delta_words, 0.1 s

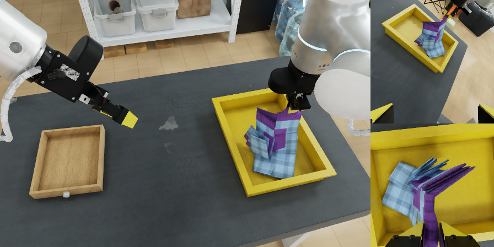R 305 640 521, 0 100 0, -10 0 99, 11. L -129 455 352, 65 76 4, 59 -48 -65, 77. Camera 862, 0 81 59, 100 0 0

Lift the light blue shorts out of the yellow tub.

R left 15 up 30 near 4 tipaway 1 ccw 6 tipleft 1 close 11 L left 1 near 1 tipaway 3 cw 5 close 3
